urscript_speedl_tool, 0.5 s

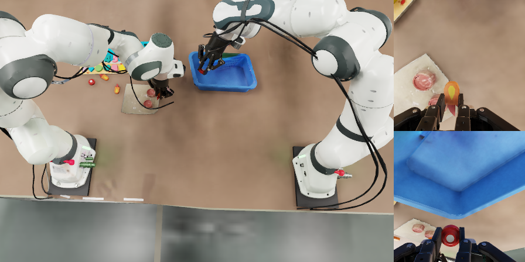R 26 1059 619, -44 77 -46, 72 0 -69, 29. L -168 1116 525, -14 98 -11, 80 4 -60, 21. Camera 1190, 0 95 30, 100 0 0

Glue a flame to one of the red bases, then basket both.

speedl(in_tool([0.000, 0.000, 0.000, 0.00, 0.00, 0.00]), a=5) # right
rq_move(255) # right
speedl(in_tool([-0.052, -0.026, -0.048, 0.00, -0.04, 0.01]), a=5) # left
rq_move(255) # left
